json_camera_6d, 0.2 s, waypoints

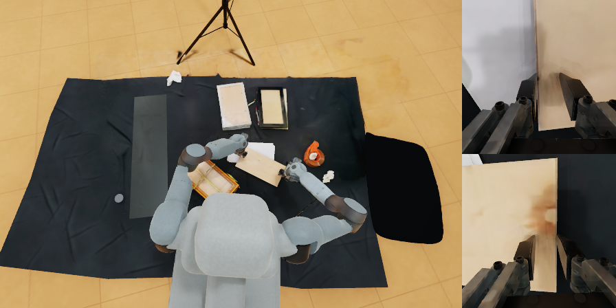R 350 151 1437, -9 20 98, 89 46 -1, 26. L 78 18 1476, 12 30 95, 88 40 -24, 26. Camera 1450, 2 -31 -95
{"right": {"position": [0.350, 0.151, 1.437], "rotation": [0.453, -0.864, 0.219, 0.887, 0.463, -0.008], "gripper": 0.026}, "left": {"position": [0.078, 0.018, 1.476], "rotation": [0.455, -0.864, 0.216, 0.882, 0.403, -0.245], "gripper": 0.026}}

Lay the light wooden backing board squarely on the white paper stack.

{"right": {"position": [0.335, 0.121, 1.446], "rotation": [0.393, -0.893, 0.220, 0.912, 0.408, 0.030], "gripper": 0.025}, "left": {"position": [0.073, 0.012, 1.476], "rotation": [0.391, -0.894, 0.219, 0.909, 0.338, -0.243], "gripper": 0.025}}
